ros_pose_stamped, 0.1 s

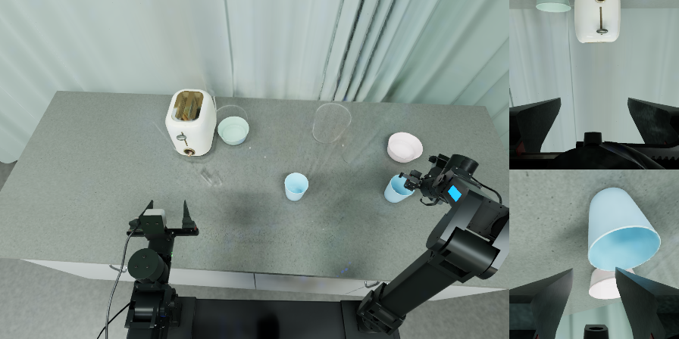R 372 -477 114, 47 -13 -87, 45 88 12, 42. L 246 261 249, 100 3 -9, -3 100 2, 83. Camera -28 20 923, 49 3 -87, 2 -100 -2
right_pose: {position: {x: 0.3722, y: -0.4772, z: 0.1137}, orientation: {x: 0.241, y: 0.937, z: -0.003, w: 0.254}}
right_gripper: {position: 0.0422}
left_pose: {position: {x: 0.2457, y: 0.2614, z: 0.2489}, orientation: {x: -0.004, y: 0.739, z: 0.019, w: 0.674}}
left_gripper: {position: 0.0832}

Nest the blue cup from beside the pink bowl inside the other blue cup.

right_pose: {position: {x: 0.3732, y: -0.4774, z: 0.1069}, orientation: {x: 0.243, y: 0.936, z: -0.002, w: 0.254}}
right_gripper: {position: 0.0430}
